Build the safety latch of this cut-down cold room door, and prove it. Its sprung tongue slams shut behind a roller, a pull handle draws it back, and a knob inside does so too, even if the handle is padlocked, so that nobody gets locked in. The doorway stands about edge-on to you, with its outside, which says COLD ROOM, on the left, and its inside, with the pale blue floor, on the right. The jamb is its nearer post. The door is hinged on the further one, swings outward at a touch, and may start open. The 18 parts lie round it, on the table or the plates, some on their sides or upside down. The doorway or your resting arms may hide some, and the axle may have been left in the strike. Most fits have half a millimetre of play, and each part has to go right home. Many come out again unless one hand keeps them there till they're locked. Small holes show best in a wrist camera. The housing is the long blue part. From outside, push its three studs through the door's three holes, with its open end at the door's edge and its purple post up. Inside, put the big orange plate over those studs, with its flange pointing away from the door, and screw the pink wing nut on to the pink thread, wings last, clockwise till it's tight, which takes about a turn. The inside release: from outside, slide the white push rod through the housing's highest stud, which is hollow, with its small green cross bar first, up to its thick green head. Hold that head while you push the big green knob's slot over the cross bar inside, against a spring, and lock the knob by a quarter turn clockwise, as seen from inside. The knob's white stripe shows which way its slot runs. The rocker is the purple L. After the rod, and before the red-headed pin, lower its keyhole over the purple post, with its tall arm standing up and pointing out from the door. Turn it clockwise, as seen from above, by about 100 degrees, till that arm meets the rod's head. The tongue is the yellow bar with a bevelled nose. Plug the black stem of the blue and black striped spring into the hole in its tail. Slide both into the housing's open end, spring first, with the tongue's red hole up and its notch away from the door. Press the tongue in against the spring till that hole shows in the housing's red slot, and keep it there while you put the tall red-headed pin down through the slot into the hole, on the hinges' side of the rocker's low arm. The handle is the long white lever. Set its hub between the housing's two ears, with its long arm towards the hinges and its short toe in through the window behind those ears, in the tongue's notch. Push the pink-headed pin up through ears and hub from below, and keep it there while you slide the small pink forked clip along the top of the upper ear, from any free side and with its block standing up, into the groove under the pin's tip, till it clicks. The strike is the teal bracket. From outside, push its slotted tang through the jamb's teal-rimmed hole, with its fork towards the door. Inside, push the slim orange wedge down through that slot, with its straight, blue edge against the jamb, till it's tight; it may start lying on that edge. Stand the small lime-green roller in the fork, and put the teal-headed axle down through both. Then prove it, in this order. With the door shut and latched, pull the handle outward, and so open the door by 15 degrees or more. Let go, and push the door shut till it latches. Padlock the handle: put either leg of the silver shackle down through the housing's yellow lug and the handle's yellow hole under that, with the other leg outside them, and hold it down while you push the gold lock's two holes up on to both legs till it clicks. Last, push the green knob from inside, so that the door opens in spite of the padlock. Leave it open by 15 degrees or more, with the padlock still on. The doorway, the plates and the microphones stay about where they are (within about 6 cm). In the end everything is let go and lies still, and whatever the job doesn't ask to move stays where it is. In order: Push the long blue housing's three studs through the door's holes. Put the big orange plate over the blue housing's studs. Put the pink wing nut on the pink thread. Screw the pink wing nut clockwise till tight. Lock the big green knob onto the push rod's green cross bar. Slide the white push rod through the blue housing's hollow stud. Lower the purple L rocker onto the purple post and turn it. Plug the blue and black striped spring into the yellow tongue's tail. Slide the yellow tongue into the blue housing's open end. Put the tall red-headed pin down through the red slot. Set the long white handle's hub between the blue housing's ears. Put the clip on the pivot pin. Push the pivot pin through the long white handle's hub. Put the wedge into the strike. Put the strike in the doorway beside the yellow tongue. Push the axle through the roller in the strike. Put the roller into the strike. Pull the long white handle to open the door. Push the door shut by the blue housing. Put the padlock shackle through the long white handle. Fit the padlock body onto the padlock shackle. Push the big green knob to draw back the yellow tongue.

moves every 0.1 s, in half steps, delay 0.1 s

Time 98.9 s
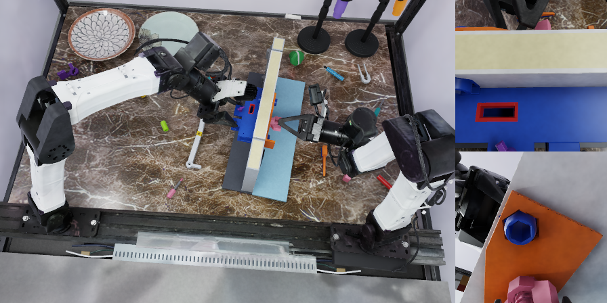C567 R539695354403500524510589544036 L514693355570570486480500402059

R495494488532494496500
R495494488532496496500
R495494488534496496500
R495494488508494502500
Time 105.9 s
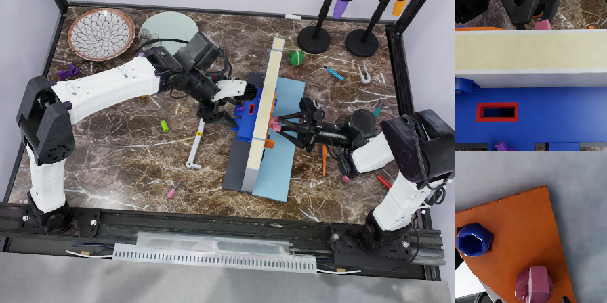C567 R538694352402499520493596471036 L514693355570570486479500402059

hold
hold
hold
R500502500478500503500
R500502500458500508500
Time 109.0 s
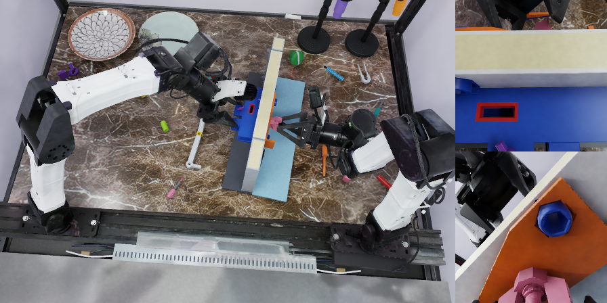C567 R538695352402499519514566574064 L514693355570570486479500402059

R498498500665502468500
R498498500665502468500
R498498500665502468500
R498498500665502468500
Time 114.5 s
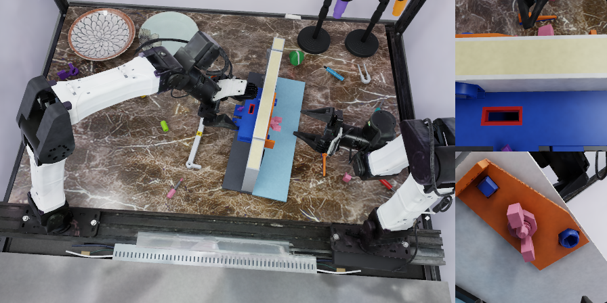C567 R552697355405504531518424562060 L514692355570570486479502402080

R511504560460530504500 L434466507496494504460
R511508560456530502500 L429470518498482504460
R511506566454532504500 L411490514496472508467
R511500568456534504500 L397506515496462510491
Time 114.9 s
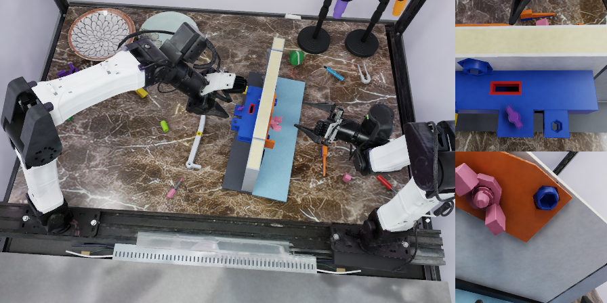C567 R554699363411510544529438573060 L506686356570570489482502402039

R511504562458534504500 L395522513497458512494
R511508558458532502500 L399526515497456512500
R508502548468526502500 L421524516498462510500
R508498550468526502500 L421528518496460508500
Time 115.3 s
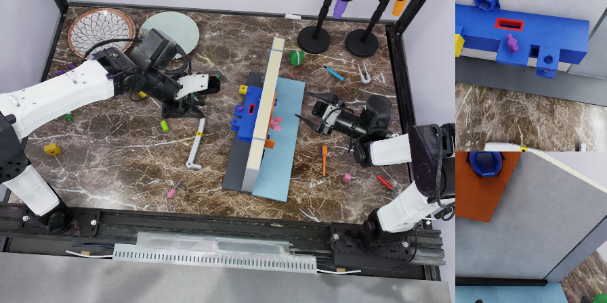C567 R556701372418518554541453578060 L491688355568574499499500400032

R506496550468528502500 L415532518496456508500
R504492544474524501500 L425530518496460508500
R506492546474526501500 L421526520498458508500
R508494550472528501500 L419524520500456506500
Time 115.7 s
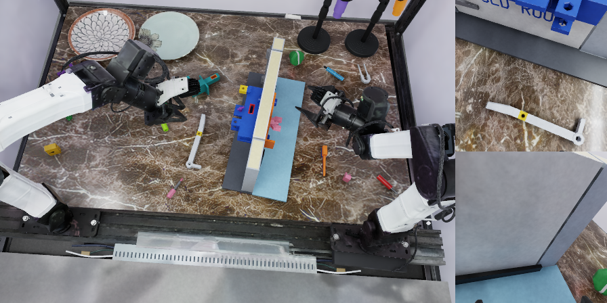C567 R558703378424526560551466579060 L480691354565576510516499401032

R506490544476524501500 L425530518498460508500
R506490550474526499500 L417530516496456508500
R508496550470530499500 L417528518498454506500
R504496544474524499500 L425530516496460506500
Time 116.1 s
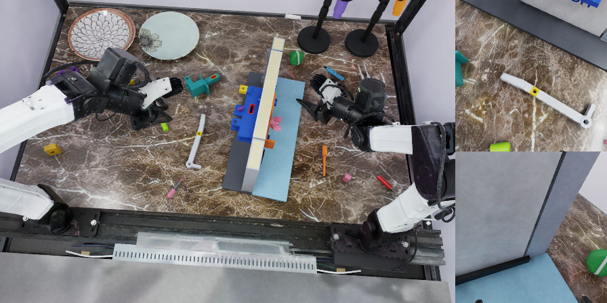C567 R560704384432533565561477576060 L469692355561577521533500406032

R506500546472528499500 L419530516496456506500
R510508548468532500500 L417530518498452506500
R506508540472526497500 L429532514496460506500
R508510546472530497500 L420532512496456506500
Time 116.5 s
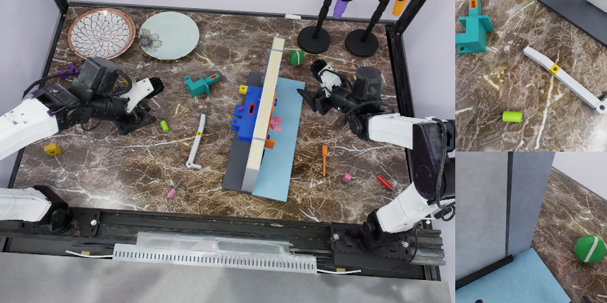C567 R561704391440541569571486569060 L458695355555577532550500413032

R510512548468532498500 L417530514498452506500
R508508540474526497500 L426534512496460506500
R510508546474530495500 L420534510496456506500
R512508545472534495500 L416532512498452504500
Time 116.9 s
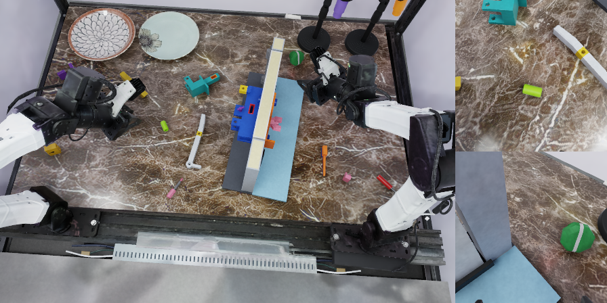C567 R563706397450550571580495560060 L449697355548577542565501424032

R511510558468542494500 L400540509496444506500
R513508563468544492500 L394538509498440504500
R517510561467548490500 L396534511498440504500
R521512559469548489500 L396538507498440504500
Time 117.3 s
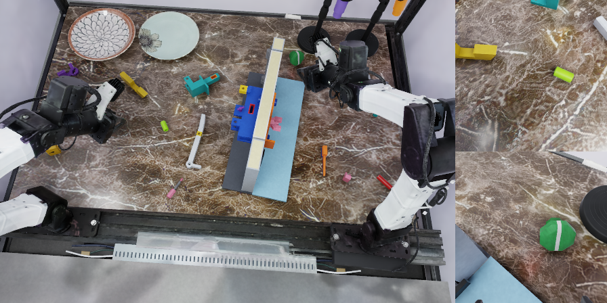C567 R565707407463560571589501545060 L437700355537577552580501441032

R518512535475536489500 L398538507498440504500
R513508513484524491500 L400538505498440502500
R508502496490512493500 L402536505500440502500
R502494496496506494500 L402534505500440502500
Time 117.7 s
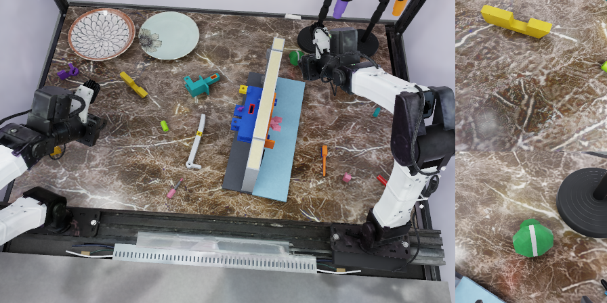C567 R567710413476569569595503530060 L423703356523576561593501464032

R496486500 L404532505502440502500
R494484502 L404530505502440502500
R492482504 L428524504502454502500
R494482506 L434526501500458502500
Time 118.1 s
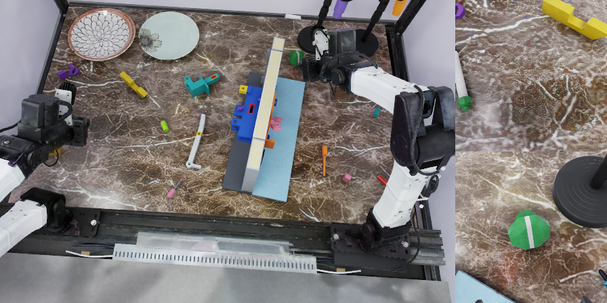C567 R568711412479571568596502528060 L412706356507573568599500489032

R498488504 L438522501500462502500
R502494502 L436522501500460502500
R502496500 L448520501500468504500
R500496500 L456520500500472504500
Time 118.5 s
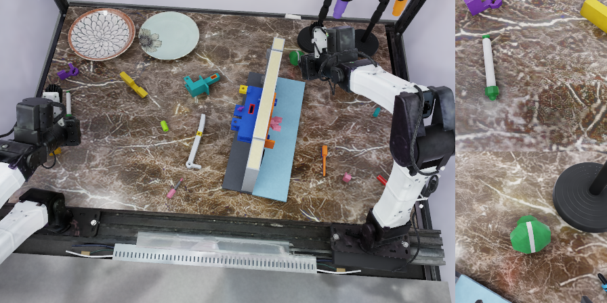C567 R567709413480570568596501528060 L405707356497572569600499505032

R500494500 L458518498500476504500
R500496500 L458518498498474504500
R500496500 L458516498498476504500
R500496500 L462518498498478504500
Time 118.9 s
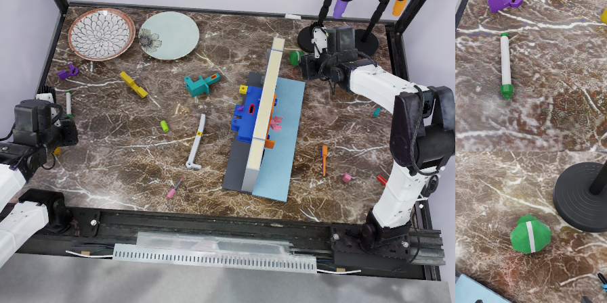C567 R567710413480570568596501528060 L401708356492571570599499513032

R500496500 L460520498498478504500
R500496500 L460520496498478504500
R500496500 L468518498498480504500
R500496500 L474514497498484504500
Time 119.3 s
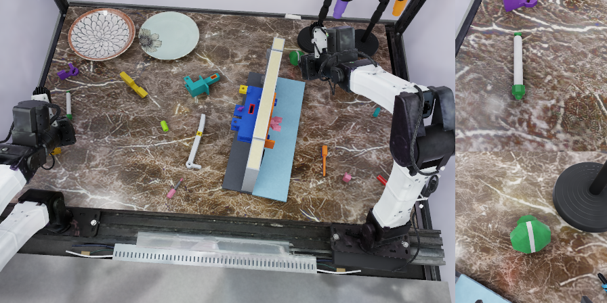C567 R567710413480570568596501528060 L398709356488571569598498519032

R500496500 L478514497496488504500
R500496500 L482514497496490504500
R500496500 L482514497496492504500
R500496500 L482514497496492504500
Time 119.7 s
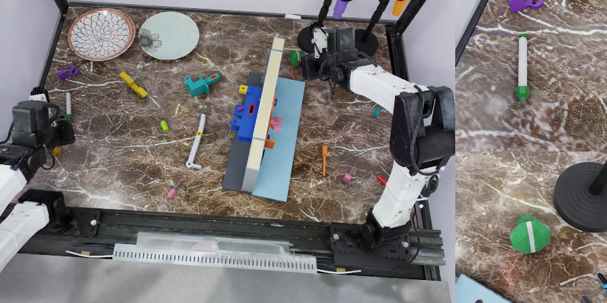C567 R567710413480570568596501528060 L398709356486570570598498522032

L484514495494492504500
L488510497496494502500
L494506498
hold
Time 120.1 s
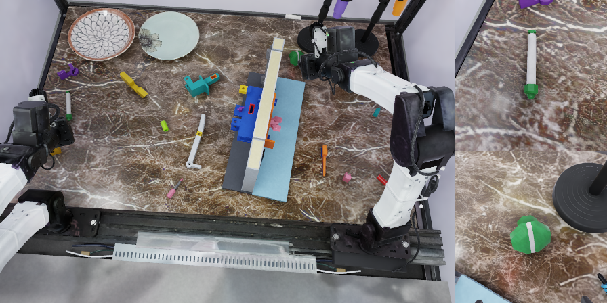C567 R567709413480570568596501528060 L396711356483571568597500525032

hold
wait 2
R500512510512490507500 L501518524486506497500
R501524520525482513500 L502536548472512493500
R501524518523482513500 L504532546474512493500
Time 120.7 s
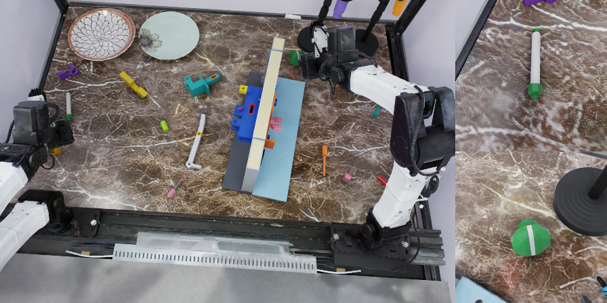C567 R567709413478568570596501530060 L394713356481574564596501527032

R499530526531478515500 L511514554482518491500
R494532536539474516500 L513496555492518490500
R490546533539474516500 L505492562494514490500
R491554526535474512500 L503502562492512490500
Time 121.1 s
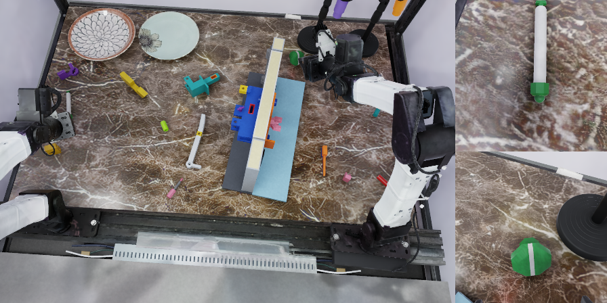C567 R567710416468554578593501538060 L393720361484584551597502525032

R491542522529480511500 L502512550496510492500
R491530520526482507500 L502508548504510494500
R483534523516488505500 L502510544506508496500
R477548521506490504500 L502516538506506498500
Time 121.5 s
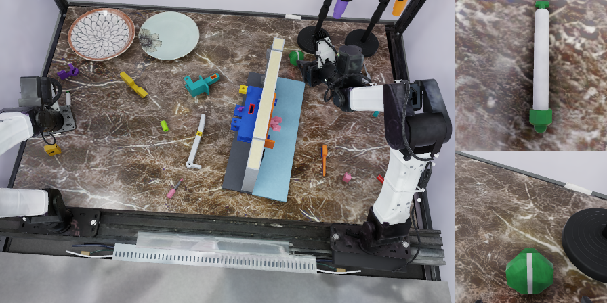C567 R567715420459542581589499545060 L391725366487588545597502525032

R477558525496496502500 L504514534504506498500
R482552531494498502500 L505508530504508498500
R483536531494500502500 L505504524504508498500
R483534525494500502500 L505496520504508498500
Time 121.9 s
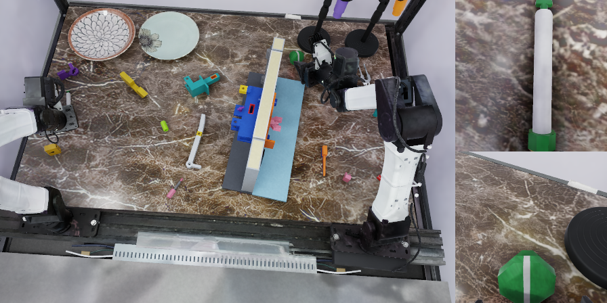C567 R566720424459541581589499546060 L391730369487589544597502526032

R483538519492500502500 L507490518506508498500
R483546517490500502500 L509490514504508498500
R487548511490500502500 L509490512504508498500
R488548509490500502500 L508492510502508498500
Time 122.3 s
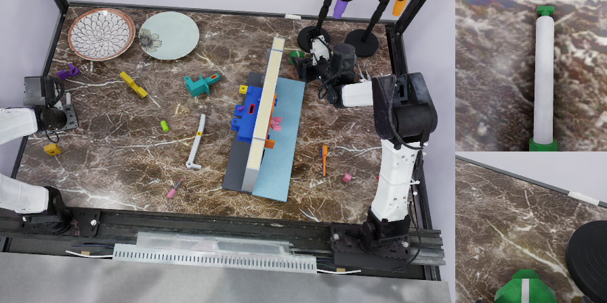C567 R564719427458539582589498546060 L390730370486588545597502526032

R488546509490500502500 L508492510502508498500
R485544515490500502500 L508492510502508498500
R487540513490502502500 L506492508
R488540507490502502500 L504494508
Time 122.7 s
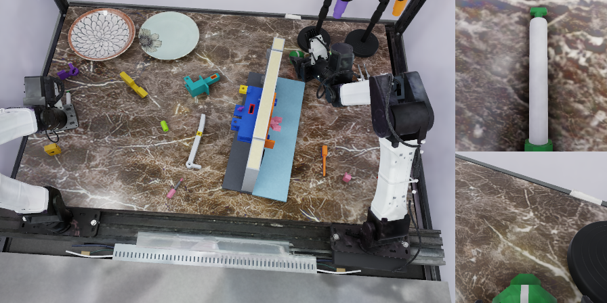C567 R563721429458539582588498547060 L391730370488588546597501523032

R492542500488502503500 L502494506
R494544500488502503500 L500496502
R494542500488502503500
R494544500488502503500
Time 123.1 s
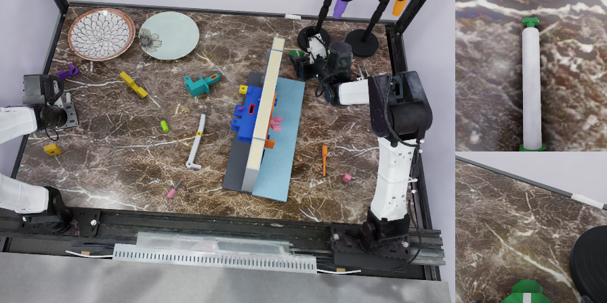C567 R563721429458538582588498547060 L392729371489588547598500522032

R494538498488500503500
R496526496492500502500
R498508498
R498494502
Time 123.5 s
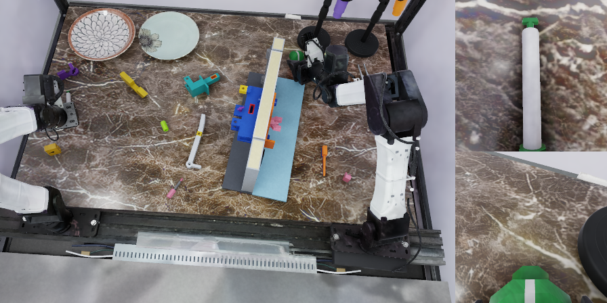C567 R562727429458543580589501546060 L392729371489588547598500522032

R498492502
R498494502
R498496500
hold
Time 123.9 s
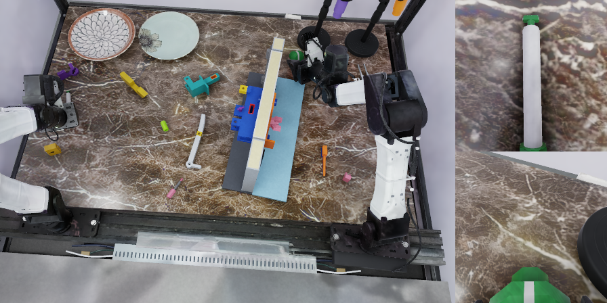C567 R562726429458543580589502546060 L392729371489588547598500522032

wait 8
R500496500502500500474 L500502500500498500476
R500498500502500500474 L500502500500498500476
R500498500500500500484 L500502500500498500486
R500500500500500500489 L502502500500500500493
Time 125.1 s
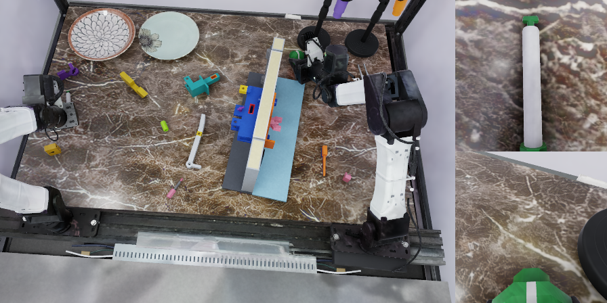C567 R562726429458542580589502546046 L392729371489588547598500522016

R500500500500500500489 L502502500500500500493
R500500500500500498489 L502502500500500500493
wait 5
R498474496500496498490 L504478490494502500490
R496450492502492496490 L507454480490506500490
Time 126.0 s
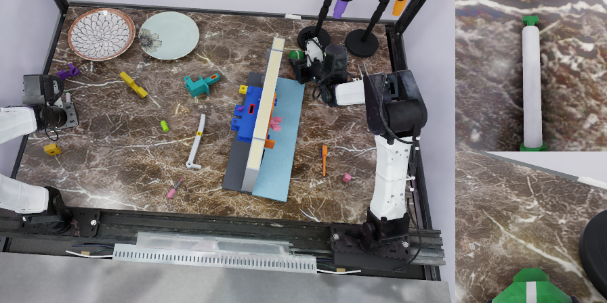C567 R562726429458542580589501546046 L392729371489588547598500522016

R497428484512484491490 L523438485490516500490
R501406478523476489490 L538430496496528502490
R504414464529472487490 L558446503498540504490
R509442447527470485490 L568462501496548504490
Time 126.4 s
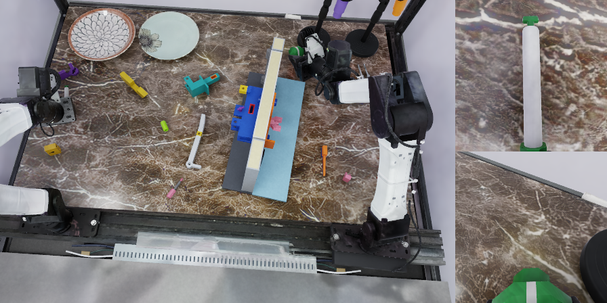C567 R560718427453540579585496552046 L394720371491588547599501517016

R511462441529468481490 L576468500496554504490
R513466439533466478490 L578466502498558504490
R509456441539466478490 L580464504500558504490
R503448442543464478490 L580466502500560504490
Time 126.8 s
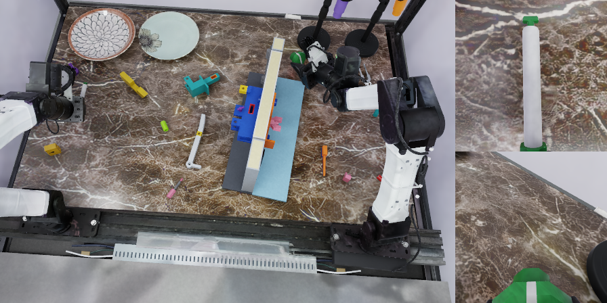C567 R561716418445537575576483563046 L404717371500589547600503494016

R501444444545464480490 L580466504500560504490
R501448444545464480490 L580466504500560504490
R503454442543466480490 L582466504500560504490
R503458440543468480490 L584470502500560504490
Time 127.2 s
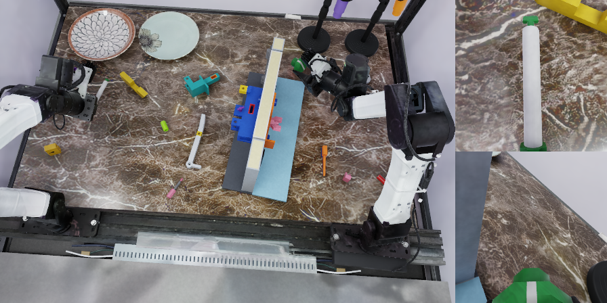C567 R560712410436530571562465570046 L415712372510588547595506468016

R503458440545468480490 L584472498500560504490
R501456440547468480490 L586470496500562504490
R503456440549468480490 L586470496500562504490
R503456438549468480490 L588468498502562504490
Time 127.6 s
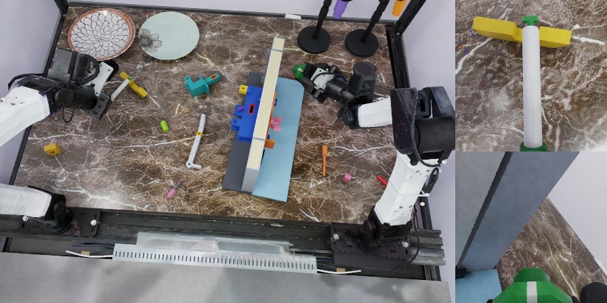C567 R560708402428524566547447571046 L427708373520588544583509445016

R503458436549468482490 L588470496502562502490
R503460436549468482490 L590468494502562502490
R503464434549470482490 L590468494502562502490
R503466434549470482490 L592466493504562502490
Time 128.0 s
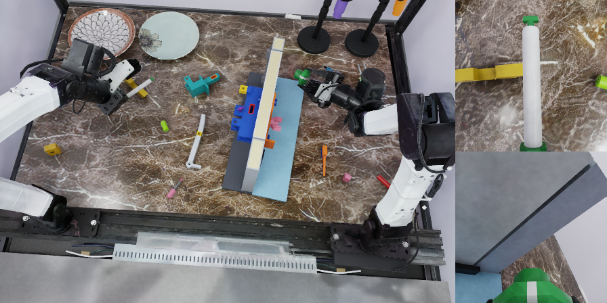C567 R559704394421517559532429563046 L439704373529587539565512425016

R503466434549472482490 L592468491504562502490
R505468434549472484490 L592468489504562502490
R505470434549472484490 L594468489504564502490
R505474434547472484490 L594466489506564500490
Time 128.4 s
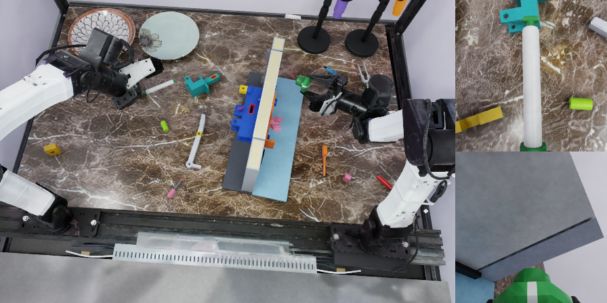C567 R559699386415511552518414548046 L453699374538587533543515411016

R505476434547474484490 L596466489506564500490
R503476432547474486490 L595466485506564498490
R503478432547474486490 L595466485506562498490
R505480434547474486490 L591468483506562498490
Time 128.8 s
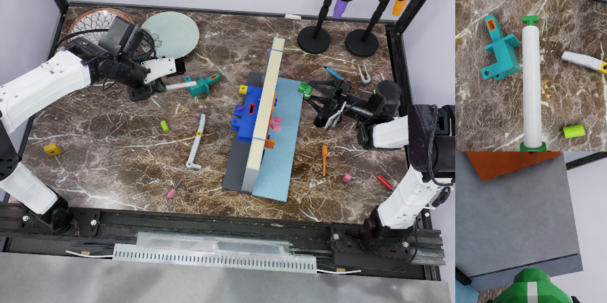C567 R559695377410506543506404528046 L466694376545585526517520404016

R505480434547476486490 L581472480504556498490
R505482434545476488490 L569476479504552500490
R505484434544476490490 L557482477502544498490
R505488436544476490490 L549484482500538498490
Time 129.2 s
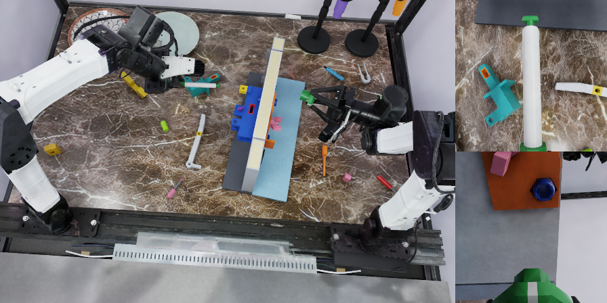C567 R559691369406503533498400503045 L478690376550584519495525403016

R507488436544478490490 L547486484500530498490
R507486436544478490490 L549488484500524496490
R506492452530484495490 L557492479498518496490
R506500468514492497490 L563496477496514496490
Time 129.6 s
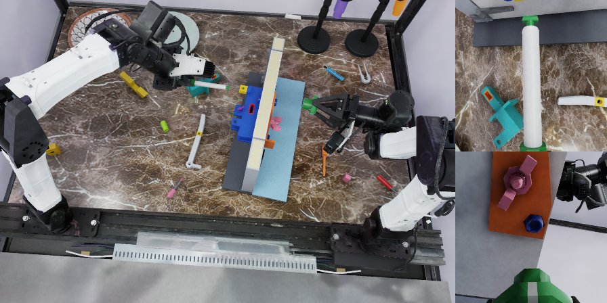C567 R559688361403501523494402479045 L485688376552584515485527405016

R505510482 L549498484496510496490
R507516488492500500490 L543502482496508498490
R508516492490502500490 L537502484496504498490
R508516494490502500490 L539498486
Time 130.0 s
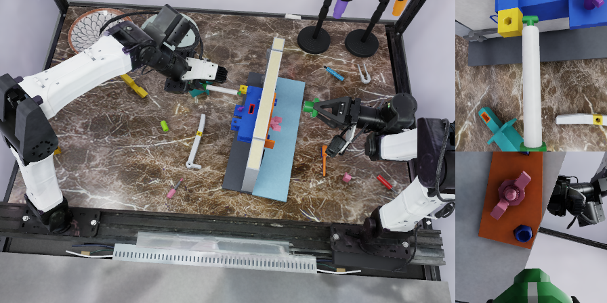C567 R559687359402500519494404471045 L492688374553584513480527406016

R506514496490502500490 L539498488
R504510498492502500490 L532500490
R502508500492500500490 L528498497
R502506500494500500490 L526498497498502498490
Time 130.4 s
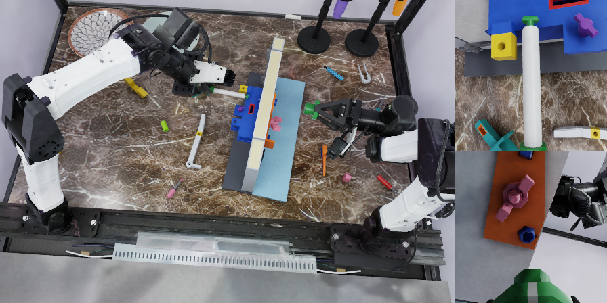C567 R559688358402500520494404473045 L496689372554584511479526406016

L528496497
L526498495
L522498493
L516498495
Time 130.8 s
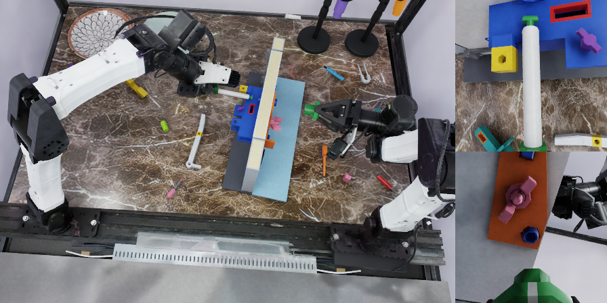C567 R560689358402501520494403476045 L499689371554583511479526406016

L512496499
L508496500
L508496500
L508496500
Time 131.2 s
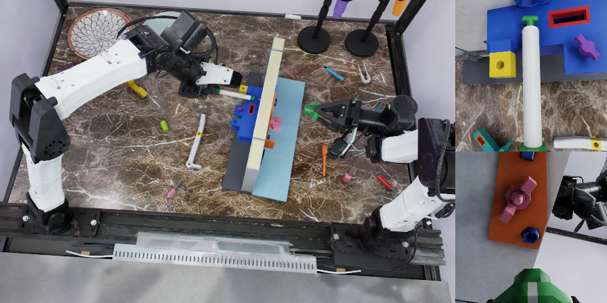C567 R560689358402501520494403476045 L500689371554583511479526406016

L506496500
L504498498
L502500494
L500502494
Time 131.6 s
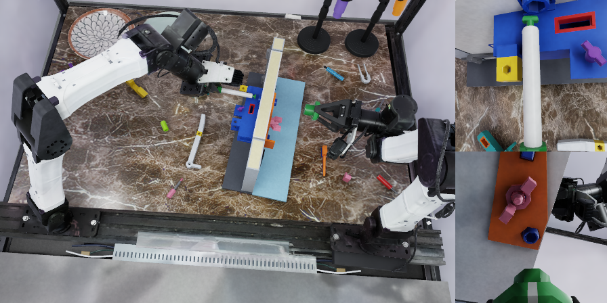C567 R560689358402501520494403476045 L501689372555583511479527406016

L500502494
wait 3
L502502496
L502502494498500502490
L502502492
L502502490
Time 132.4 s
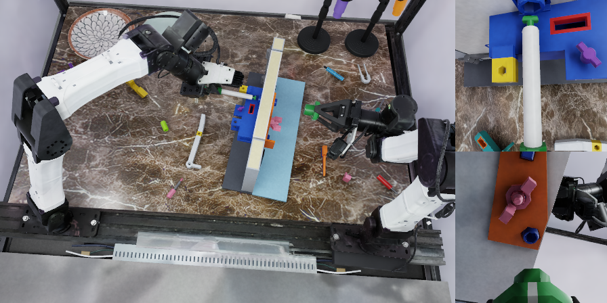C567 R560689358402501520494403476045 L501689371554583510479526406016

L506500498
L508496504502500498490
L506496506
L504496506
